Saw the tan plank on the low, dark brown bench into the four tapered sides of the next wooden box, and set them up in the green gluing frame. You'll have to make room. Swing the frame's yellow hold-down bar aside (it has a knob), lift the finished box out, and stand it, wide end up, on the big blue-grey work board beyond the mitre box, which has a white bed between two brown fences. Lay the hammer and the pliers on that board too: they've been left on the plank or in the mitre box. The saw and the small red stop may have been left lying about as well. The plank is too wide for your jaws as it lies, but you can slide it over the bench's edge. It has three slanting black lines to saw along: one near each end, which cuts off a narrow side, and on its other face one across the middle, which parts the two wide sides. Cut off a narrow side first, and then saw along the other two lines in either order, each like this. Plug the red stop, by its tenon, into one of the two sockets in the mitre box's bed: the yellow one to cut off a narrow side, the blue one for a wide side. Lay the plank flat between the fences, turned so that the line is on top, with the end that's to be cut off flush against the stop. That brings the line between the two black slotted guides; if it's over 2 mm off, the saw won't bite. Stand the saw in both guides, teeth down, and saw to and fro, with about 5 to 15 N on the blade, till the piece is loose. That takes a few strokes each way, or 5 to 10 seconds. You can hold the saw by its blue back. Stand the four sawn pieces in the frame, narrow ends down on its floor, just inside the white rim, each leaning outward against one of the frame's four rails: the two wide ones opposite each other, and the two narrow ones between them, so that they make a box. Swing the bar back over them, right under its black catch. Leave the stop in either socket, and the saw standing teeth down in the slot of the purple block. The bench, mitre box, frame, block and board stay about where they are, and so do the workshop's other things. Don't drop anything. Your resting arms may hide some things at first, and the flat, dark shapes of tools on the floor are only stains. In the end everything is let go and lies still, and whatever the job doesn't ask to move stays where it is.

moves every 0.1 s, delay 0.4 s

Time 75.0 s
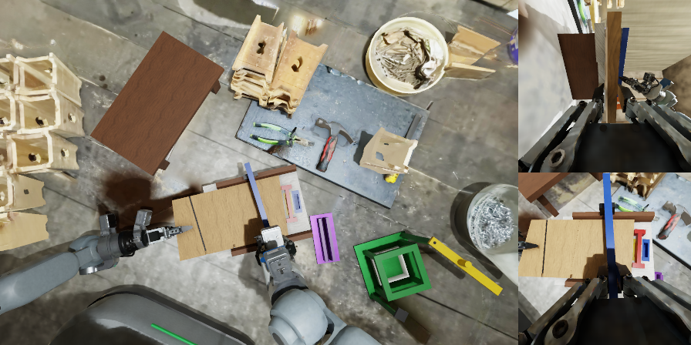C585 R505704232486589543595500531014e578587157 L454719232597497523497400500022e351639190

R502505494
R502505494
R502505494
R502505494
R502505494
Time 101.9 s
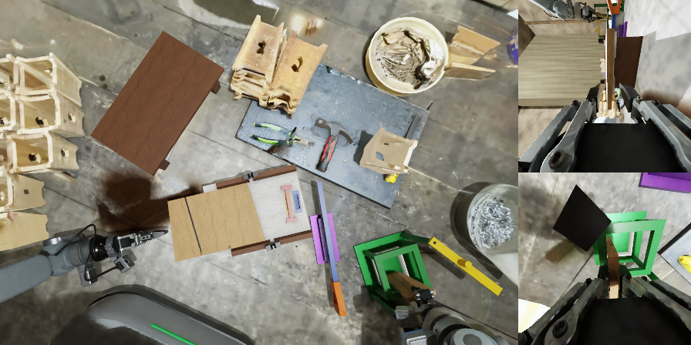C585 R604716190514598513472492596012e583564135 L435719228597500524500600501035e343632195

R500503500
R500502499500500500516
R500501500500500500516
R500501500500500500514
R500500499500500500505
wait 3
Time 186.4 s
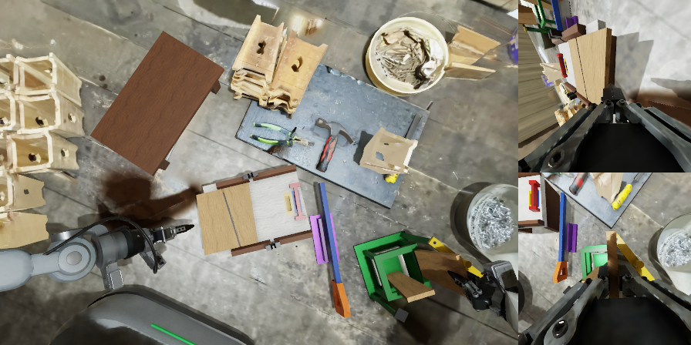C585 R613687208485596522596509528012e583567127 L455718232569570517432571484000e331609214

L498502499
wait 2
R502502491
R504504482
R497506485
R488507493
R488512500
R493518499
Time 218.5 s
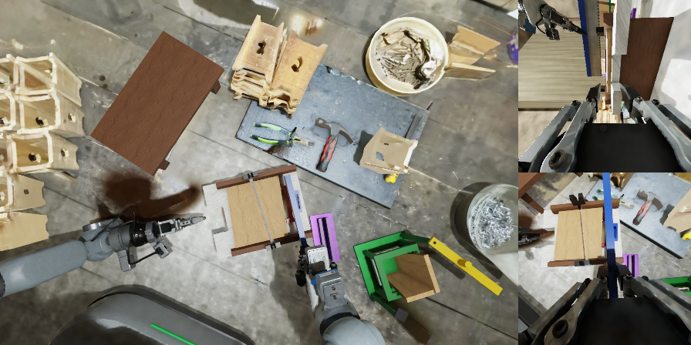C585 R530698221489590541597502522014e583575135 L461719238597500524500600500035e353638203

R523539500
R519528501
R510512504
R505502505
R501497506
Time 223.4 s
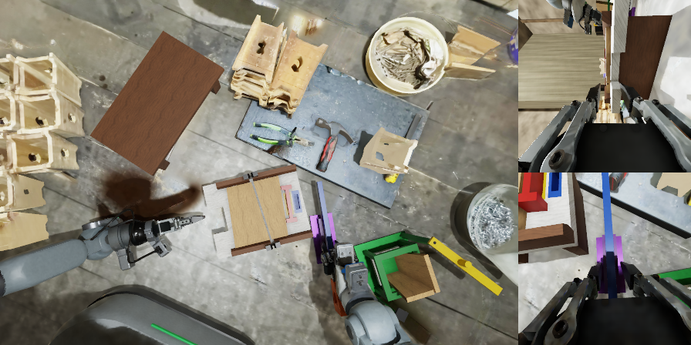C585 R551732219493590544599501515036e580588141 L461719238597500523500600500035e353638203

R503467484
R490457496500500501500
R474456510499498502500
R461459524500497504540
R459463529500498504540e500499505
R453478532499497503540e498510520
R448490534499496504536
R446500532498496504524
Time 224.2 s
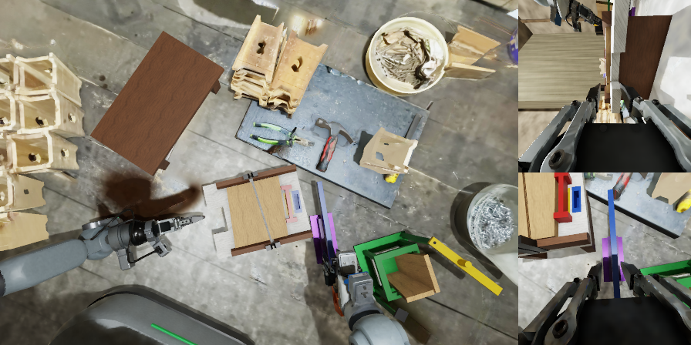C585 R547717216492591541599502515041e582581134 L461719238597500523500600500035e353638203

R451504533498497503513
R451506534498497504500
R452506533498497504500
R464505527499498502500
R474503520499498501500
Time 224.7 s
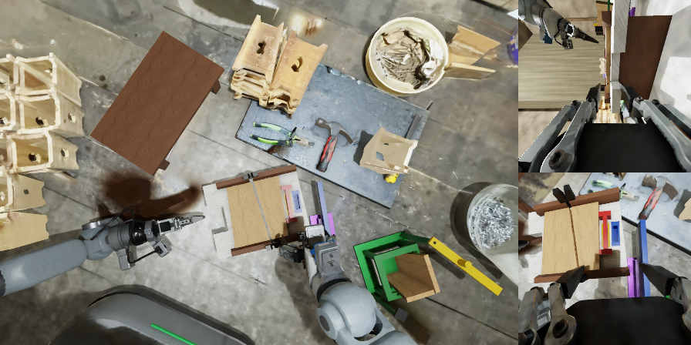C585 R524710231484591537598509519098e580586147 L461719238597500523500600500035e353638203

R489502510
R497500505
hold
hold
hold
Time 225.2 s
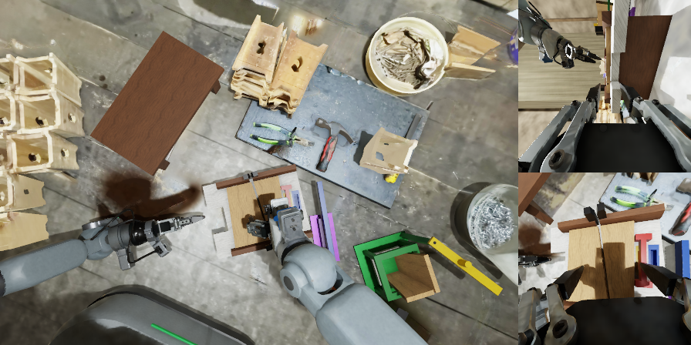C585 R505713244478592534596514523099e574593164 L461719238597500523500600500035e353638203

R500506501
R501513501
R500515501
R500513500
R495509500
R491506499e496500509
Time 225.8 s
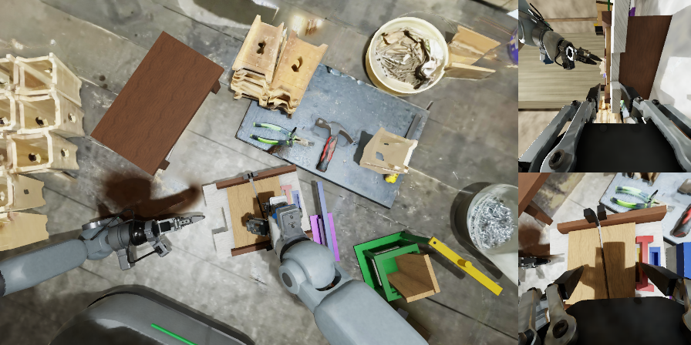C585 R505714245478592534596514523099e573594165 L461719238597500523500600500035e353638203

R485503497e495500510
R482500497
R475498496
R469498494
R467498493
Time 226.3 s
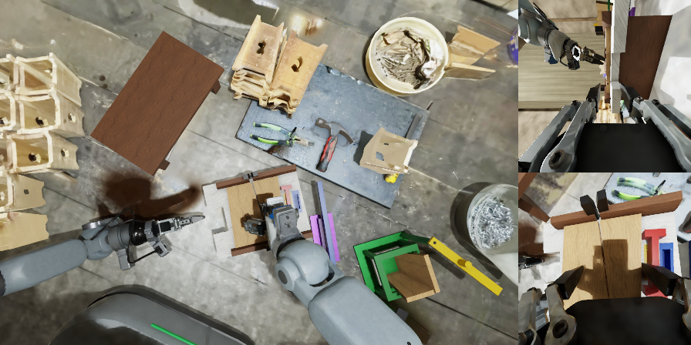C585 R503720244479592533596514522099e571597168 L461719238597500523500600500035e353638203

R468498493
R479498496
R489498498
R497498501
R498498501
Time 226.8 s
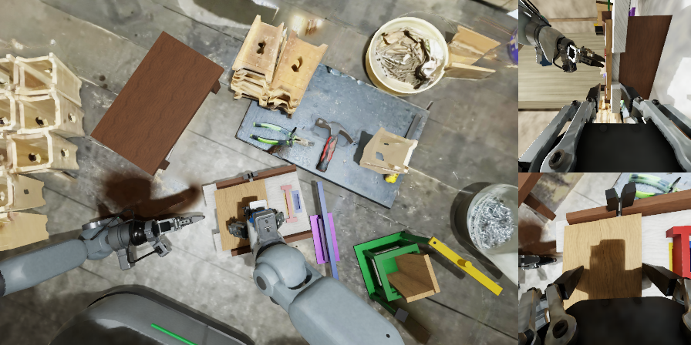C585 R493720242480592534597513522099e569599171 L461719238597500523500600500035e353638203

R498498501
R497498501
R498499501
hold
hold
L509500502
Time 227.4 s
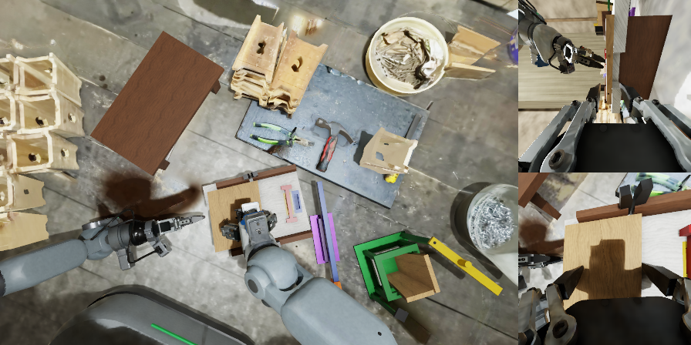C585 R489720241479592533596514523099e567601173 L461719238597500523500600500035e354638203

L518500504
L523499506
L523499506
L522500506
L521500506
L511500504500500500464
L503500502500500500464
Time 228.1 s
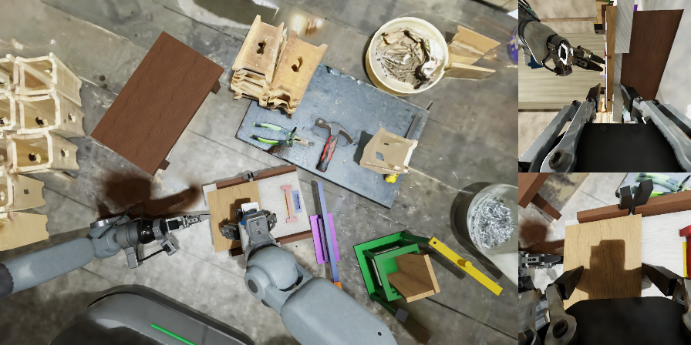C585 R489720241479592533596514523099e567601173 L468719239597500523500600500035e356639204

L499502501500500501476
L499501501500500501489
L499500501500500500489
L499500501500500500489
hold
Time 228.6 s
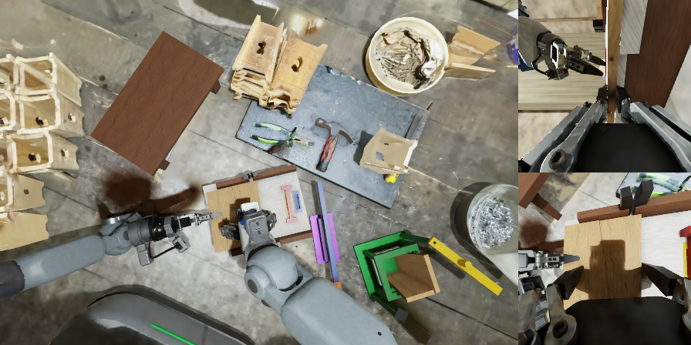C585 R489720241478592534596514523099e567601173 L475719241597500523500600500012e360641205

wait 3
R503490500
R506479501
R515465501504488500500
R521457499507475500500
R530456494508468499460 L500488500
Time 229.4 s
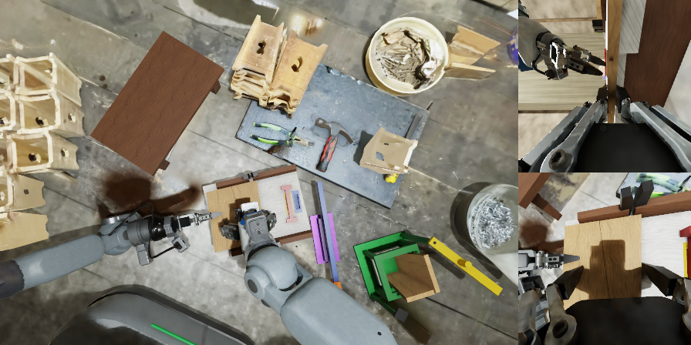C585 R489719241478592533596514523099e568599172 L474719241597500523500600500012e360641205

R530457493509463499460 L500476500
R532458492511462499460 L511469500487499499490
R533457494512463500464 L524469498474498498490
R534458495514465501476 L534467495466498496490
R535458497517466501487 L538466493462498496490
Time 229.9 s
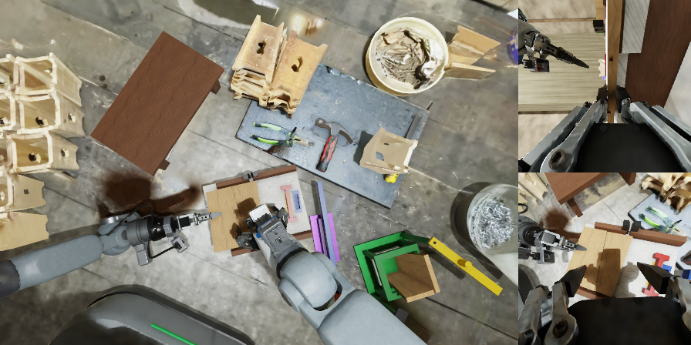C585 R497701239465588532580511559082e576583164 L474717241597501523499600500012e357639205

R535459496518467502500 L538467494461497497490
R535458496518466503500e504493476 L538466495460496497490
R530468499515474502500e503499484 L538466495461495496490
R523476503511483501500 L538466497462494497490
R511489501505492500500 L531472498471495498490
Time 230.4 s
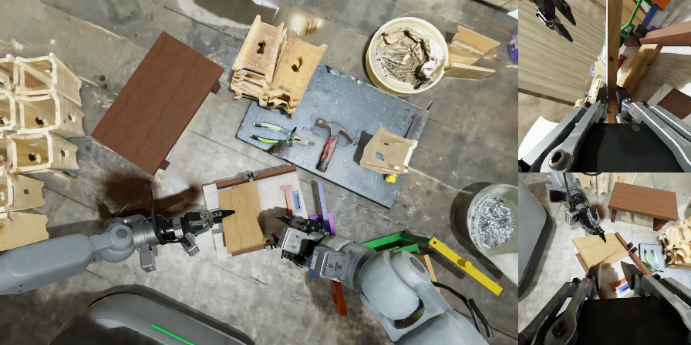C585 R510679235443579522522490597037e581565153 L486705242596514524501585447012e349633206

R507496504 L525476498479496498490e508508494
R503500501 L512489499489498499490e505506493
R503500501 L504494500497499499490
R502500501
R502500501
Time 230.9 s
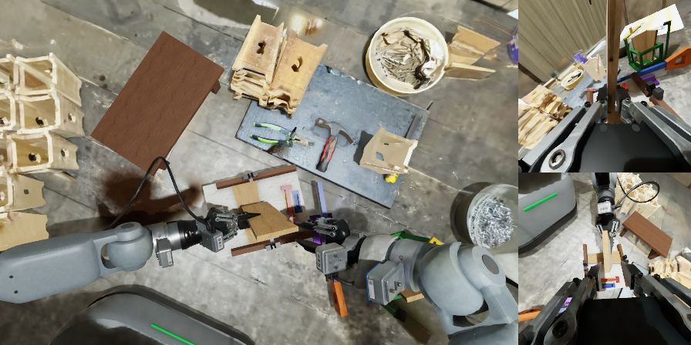C585 R519666233435574514488471595037e582563147 L502693240594528520509535407012e350634207

R502500501
R502500501
R502500501
R502500501
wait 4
R492508502500501500500
R484517503500502501500
R478522500
R478523499
R478521501
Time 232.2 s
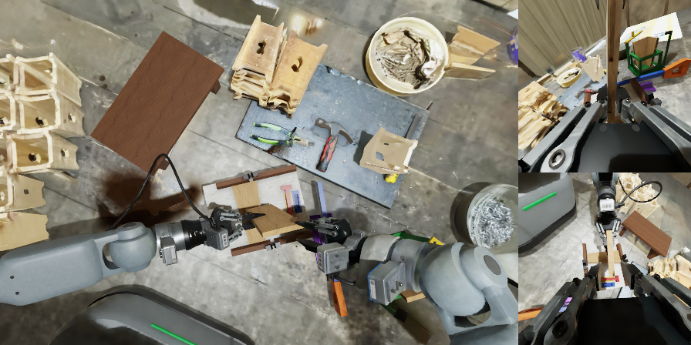C585 R520666234435574516489470595037e582564147 L504691240594528520511530405012e351635206

R480521501
R488513500499500500463
R496506498499500500463
R499501499499500500475
R498501500500500500489
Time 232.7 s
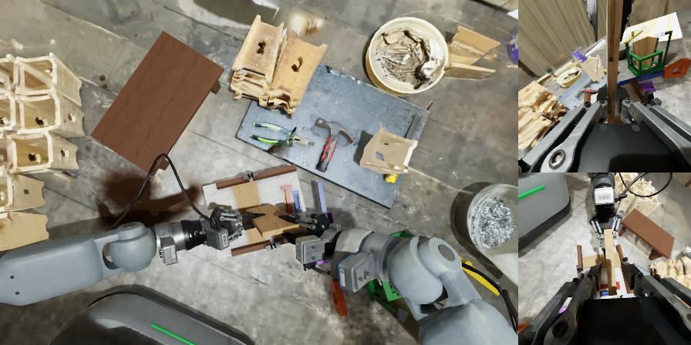C585 R511676237435574517491470595037e581567153 L504691240594528520511530405012e351635206

R499501500500500500489e500504498
R499500500500500501489
hold
hold
hold
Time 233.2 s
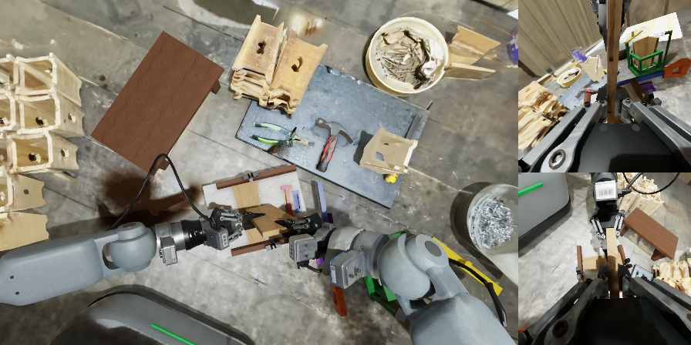C585 R509678236435574516490471595012e581569155 L504691240594528520511530405012e351635206

hold
L500499500500500500525
L500499500500500500525
L501500500501500500520
L500501500501500500506
hold
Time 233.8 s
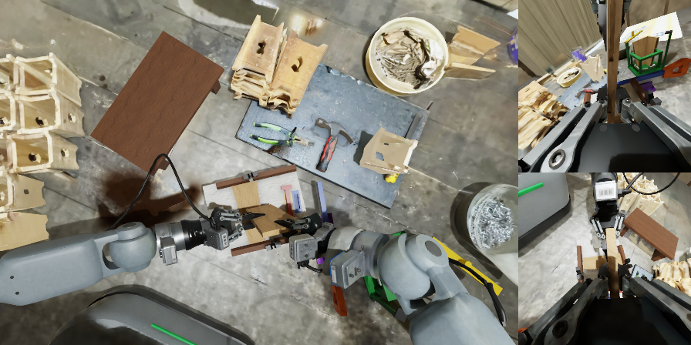C585 R509678236434574516490471595012e581569155 L504691240594528520511530405013e351635206

L500502499
L499502499
L491500497
L482497495
R510501494497505498490 L471494493
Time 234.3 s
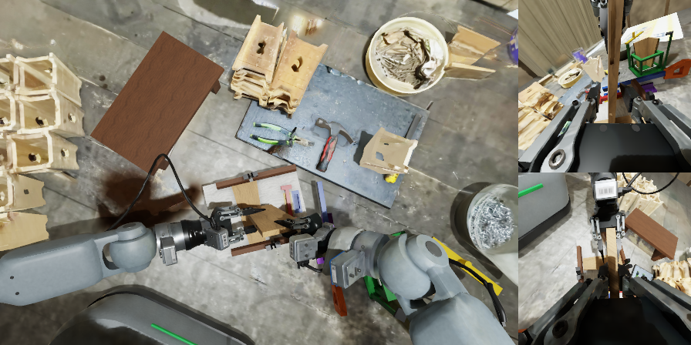C585 R509678236434574516491471595012e581569154 L504690240594528520511530405035e351635205

R520502489495510497490 L466491492
R538503479492518495490 L470496490489498496500
R549504473489524494490 L477501489479496492500
R553504469488526494490 L482509490473494491500
R551503470489526494490e500500445 L484514492470493490500
R551503470491527495490e497503444 L486514491469493489500
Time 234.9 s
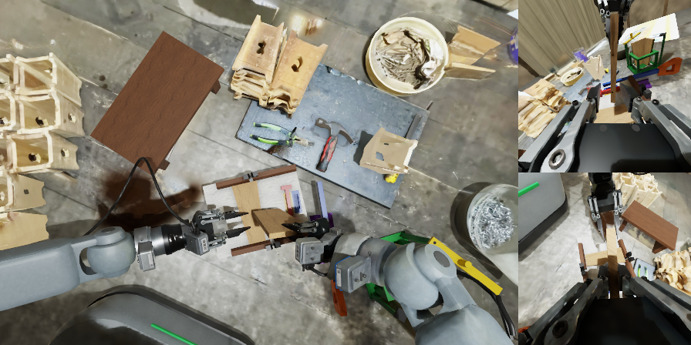C585 R515679233439577519501476597012e582568148 L493687238594527520512527405035e342628204

R551503471492528496490 L486514491468493489500e500506482
R551504470493528496490 L486514491468494489500e500506482
R552504472494528496490 L486514492468495489500
R552505471495528497490 L486514492468496489500
R552506471496528497490 L486514491468496489500
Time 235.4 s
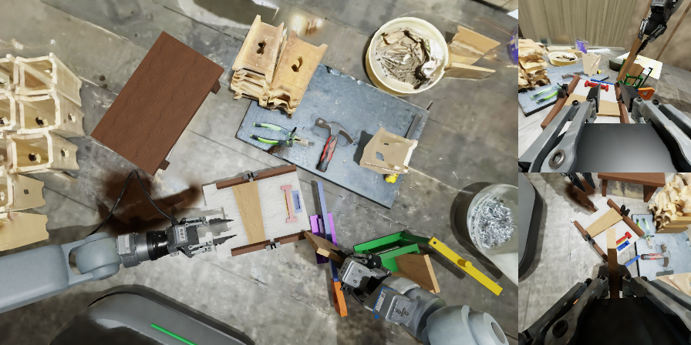C585 R541681220457586528541490591012e582567124 L486689233596519519523478405035e339626200

R553508471497529497490 L486515490468497489500
R553509471498529497490 L486515490468498489500
R542509475499523498490 L486514492467498489500
R531508480499516498490 L486514491467498489500e506508484
R514505490499508499490 L489512492474499491500e506507485
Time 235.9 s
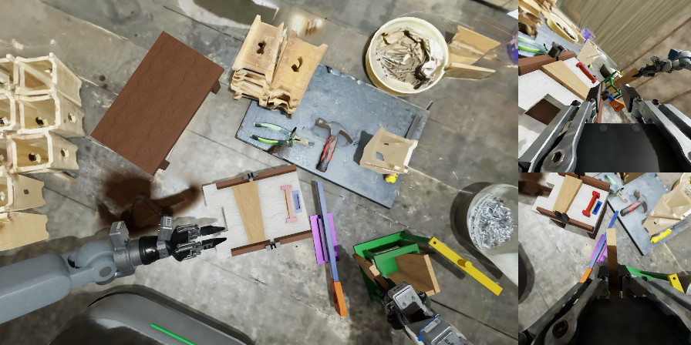C585 R571684204482592536583494555012e576567102 L479694229598508519518420443035e339630192

R505502495 L491510494481499493500
R499501498 L494505498490499497500
R499501498 L497503499
R499501498
R499501498
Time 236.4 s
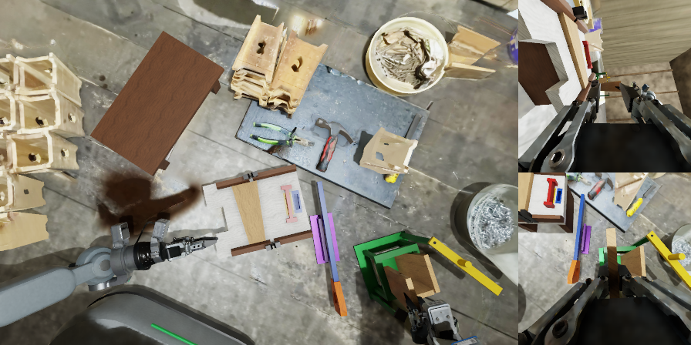C585 R586687196497592539596492528012e572567093 L473699225598501519503400491035e342633186

R499501498
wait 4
R503502501
R506504502
R508505502
R508505502
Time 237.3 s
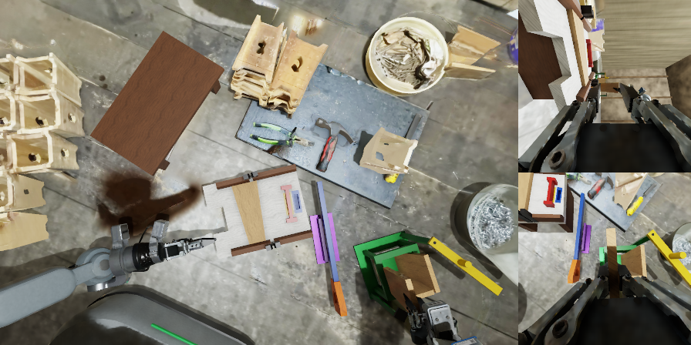C585 R586687195497592538596492528012e572567093 L472700225598500520500400500035e342633185

R505511501
R503518501
R502526500
R502530501
R503536501
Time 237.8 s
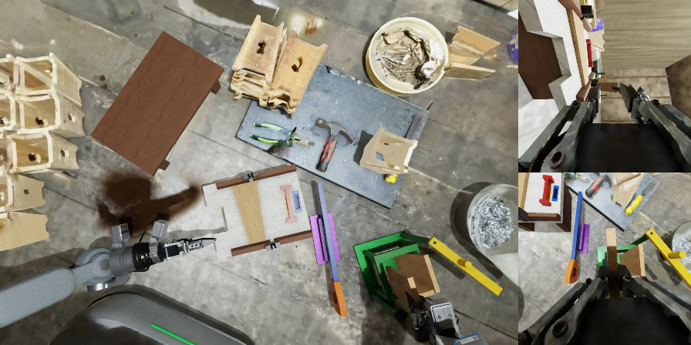C585 R588689196496592538596492528012e574567096 L472700224598500520500400500035e342633185

R504540501
R505537499
R505531498
R504523498
R503517498e501510509
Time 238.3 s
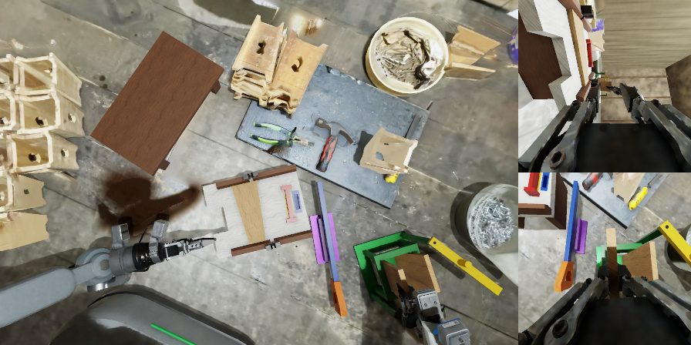C585 R588703198496592539596492528012e578568107 L472700224598500520500400500035e342633185

R502509499e500507502
R501503500
hold
hold
hold
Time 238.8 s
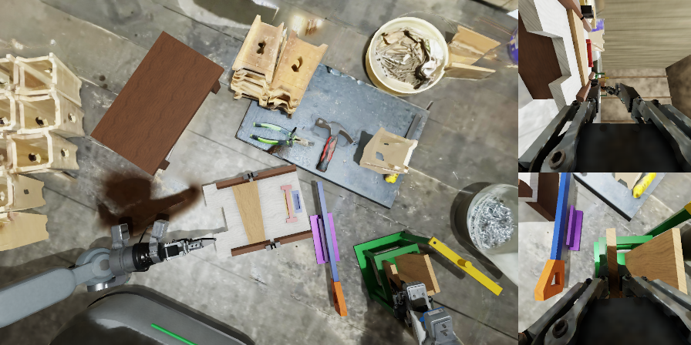C585 R590715197497592538596492528012e581572117 L472700224598500520500400500035e342633185

hold
R500500501500499500516
R500500501500499500516
R500500501501500500514
R501500501501500500505
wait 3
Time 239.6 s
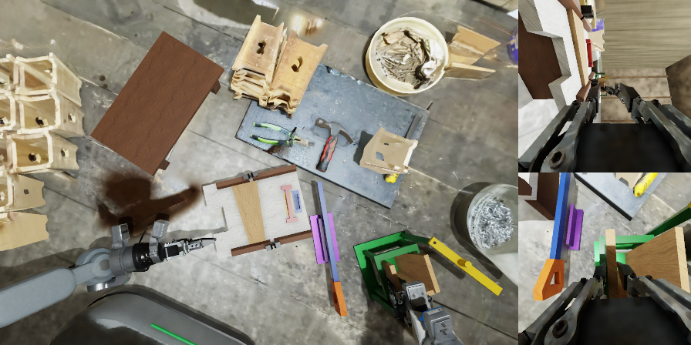C585 R590716197496592538596492528024e581572118 L472700224598500520500400500035e342633185

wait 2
R500487494
R501474489
R502457485
R500447484
R481462500
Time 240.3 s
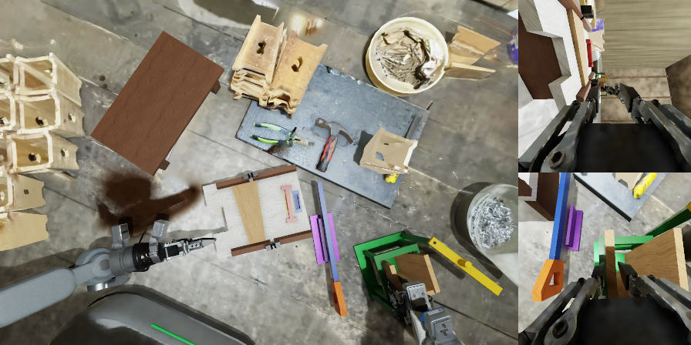C585 R590715197496592538595492529026e580572116 L472700224598500520500400500035e342633185

R461481517501501501500
R441496529
R439502531500500502500
R434506530
R436507527499500502500
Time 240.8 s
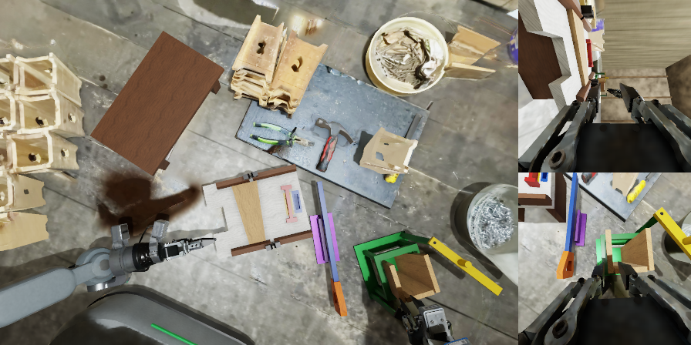C585 R588698190497593538596492527026e575567099 L472700224598500520500400500035e342633185

R435507527500500503500
R436507527e507521538
R437507528499499502540e505526540
R436506528499500502540
R438506529500500502534
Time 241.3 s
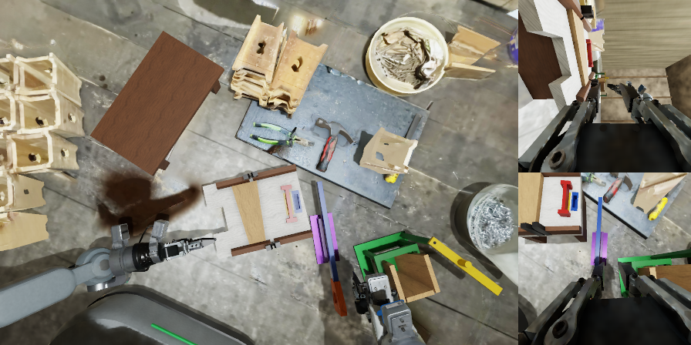C585 R559700207496592538597494525026e580570113 L472700224598500520500400500035e342633185

R439507527500500502516
R440510528500500502506
R441513529
R445517529500500501500
R446519528500501501500
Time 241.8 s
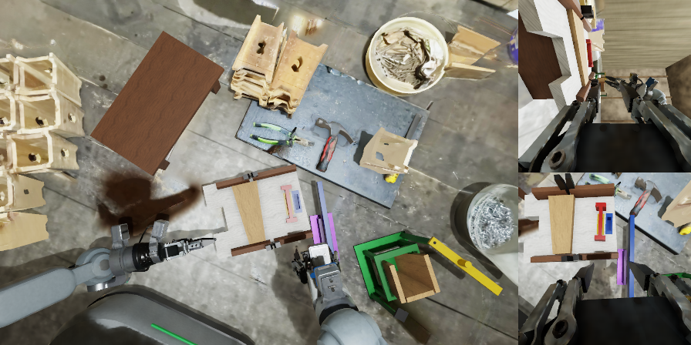C585 R529704222494593537597497523067e581582137 L472700224598500520500400500035e342633185

R459516522
R471511516499500501500
R489506508
R498502504
R503501500
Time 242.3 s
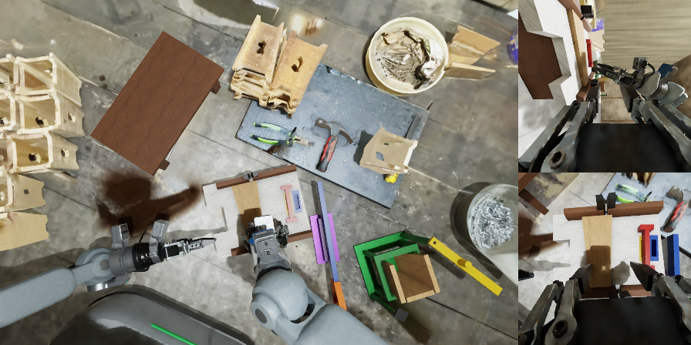C585 R500711236491592537597500523070e573598162 L472700224598500520500400500035e342633185

R502500499
hold
hold
R501508502
R500516505
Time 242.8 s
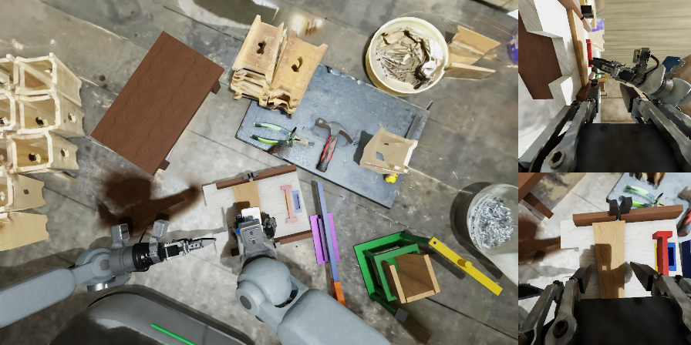C585 R494713239490593537597501523070e569602168 L472700224598500520500400500035e342633185

R499519506
R500518505
R501510503500500499460
R501504501500500499460e498495508
R500500501500500500460e500494507
R500501500500500500460
R500500500500500500460
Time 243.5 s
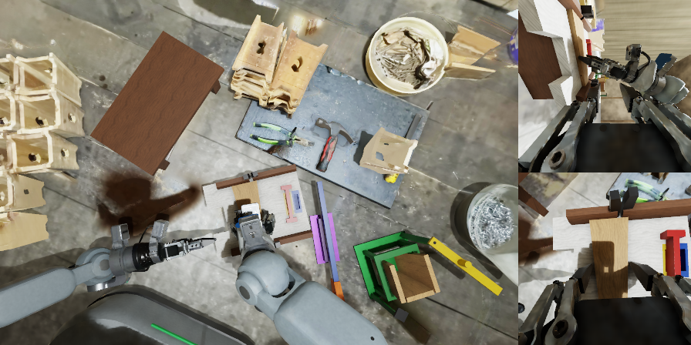C585 R494720241491593536597501523065e567605170 L472700224598500520500400500035e342633185

R501500500500500500460
R500496501
R500492501
R501482502 L509500502
R501475502 L517500504
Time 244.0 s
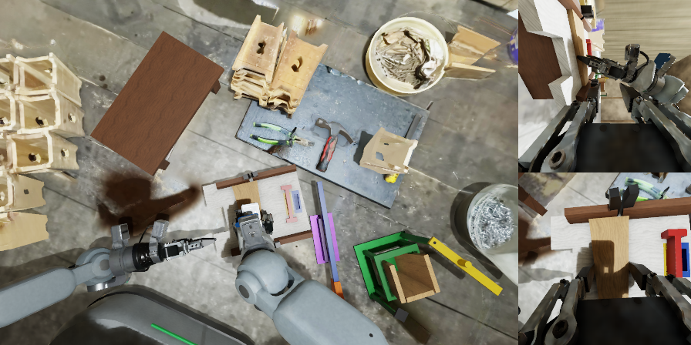C585 R494720241491593536597501523060e567604172 L472700224598500520500400500035e342633185

R504467503501501500490 L531499508
R506463502 L541499510
R506466503e510476499 L536498509
R504472503501501500490e507478502 L526498506
R502484502 L512501503
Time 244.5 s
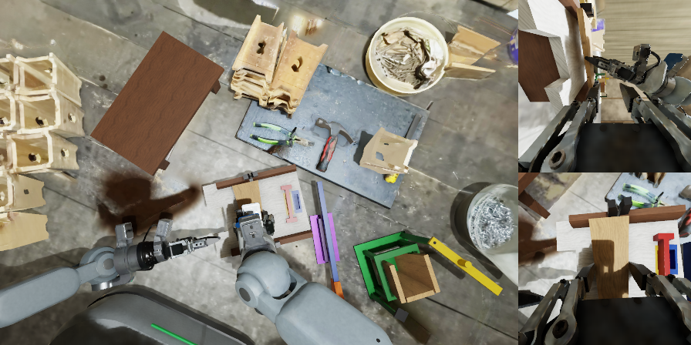C585 R495715241491593536597501522060e568601171 L475701225598501521501400500035e344634185

R501494501 L505499500
L502500499
L501500499
L501500500
hold
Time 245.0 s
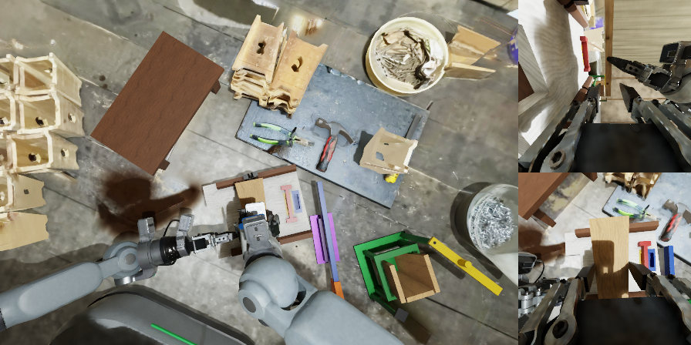C585 R497702242492593537598501520060e572593170 L489700229598500521500400500035e352641187

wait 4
L511501501
L521502503501501500500
L527499505
L526500507
L525500506
L524500505
L514500503500500500464
L504500501500500500464
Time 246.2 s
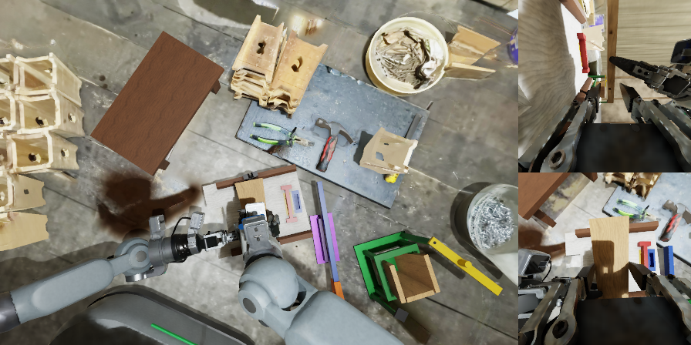C585 R497701242492593537598500520060e572592170 L497701230598500520500400499035e357644188

L500501500500500500476
L500500500500500500489
L500500500500500500489
L500500500500500500489
hold
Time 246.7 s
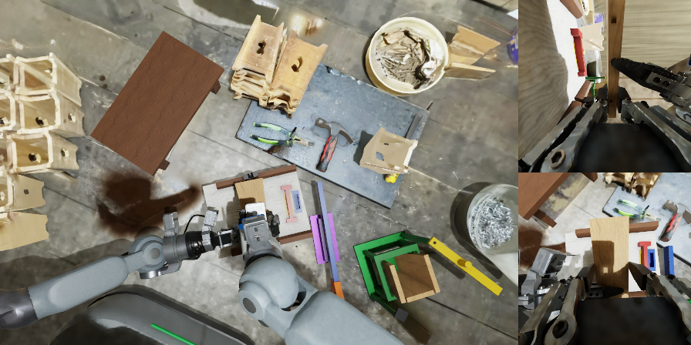C585 R497701242492593537598501520060e572592170 L504701231598500520500400499012e363646189

hold
hold
hold
R500500500500500500515
R500500500500500500515
R500500500500500500513
R500500500500500500505
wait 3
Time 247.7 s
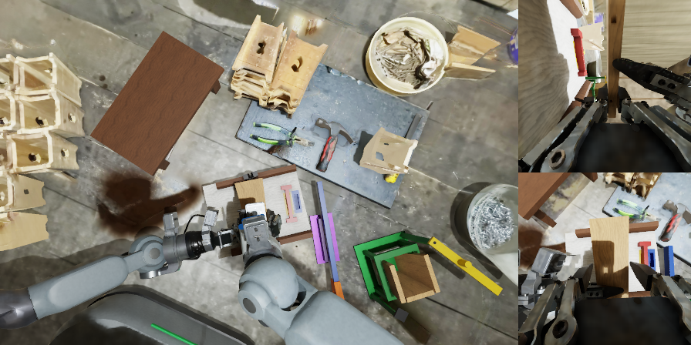C585 R497701242492593537598501520071e572592170 L504701231598500520500400499012e363646189

R501489496
R502479492
R504469490501491499500 L500500501508502503490
R506465489501481497500 L500499502516504506490
R512466490502471495463e513450488 L500496507528506510490
R514470491502465494463e510445489 L500495508536508514490
R520472490503463492472 L501492509539509515490
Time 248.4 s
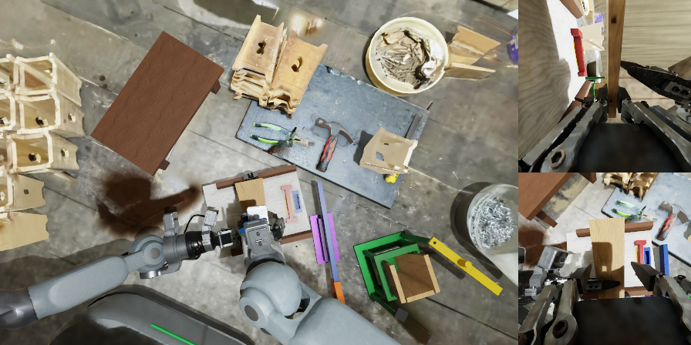C585 R498696240492593537597500522073e574588167 L504701231598501519501400497012e363646190

R519472490503463492490 L502490508539510514490
R518472489504463493500e500447487 L503490507539510514490
R518471492506463494500e498448486 L502491507539510515490e491488517
R521472491506463494500 L503490506539510514490e492490514
R520472491506463494500 L503489507538510514490
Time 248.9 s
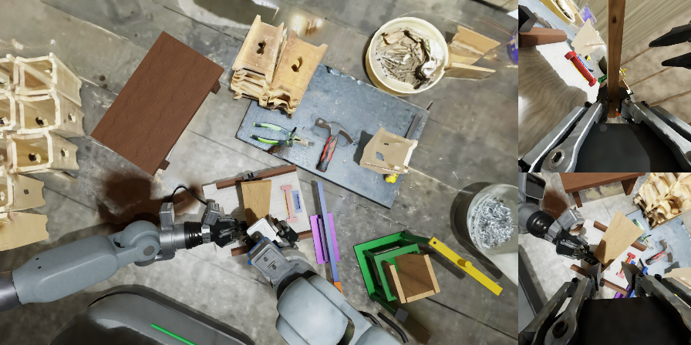C585 R505680235481592533568489572038e579566160 L504702234598516510519421442012e358641200

R518478495505472495500 L502491506538510514490
R514484497504481497500 L503490505539510514490
R507493498502491499500e502500491 L503492502530508511490
R504498501e502504496 L503492501521506507490
L501496500510503504490
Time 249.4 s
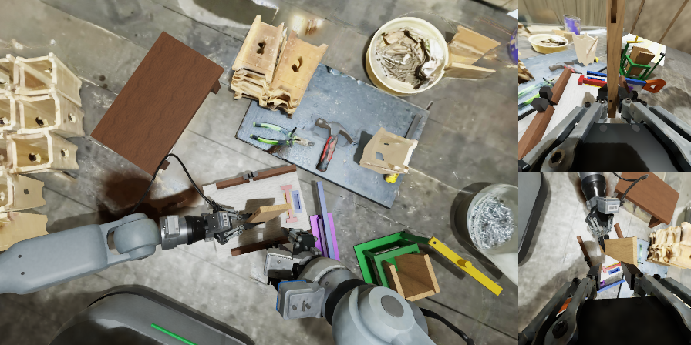C585 R513666230470592526506475597037e579546151 L503701238592537511518486403012e354635209

L501498499
L501498500
hold
hold
hold
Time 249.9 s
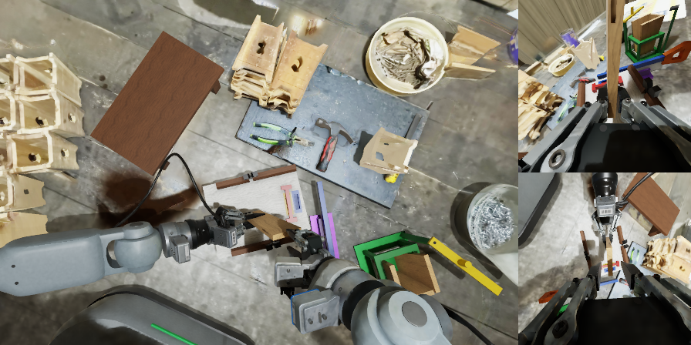C585 R515663230468592525494472596037e579544148 L504699240588544519506528404012e354632215

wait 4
R497511503
R493521506
R491527506
R491527506
R492526506
R492525506
R495514504500499500463
